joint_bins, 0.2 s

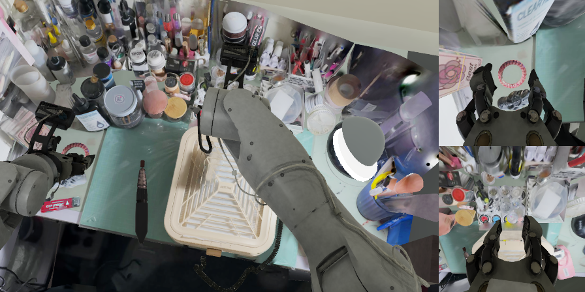R joints -25 -98 28 -41 -40 44 55, 581 15 87, 44 -1 -90, -2 -100 0, 44. L joints 72 -42 -58 -87 38 10 -41, 453 355 14, 51 -6 -86, -13 -99 0, 70. Camera 197 3 1027, 30 4 -95, 14 -99 0

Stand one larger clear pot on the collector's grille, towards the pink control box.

128 128 128 128 128 128 128 96 136 135 123 111 128 135 133 149
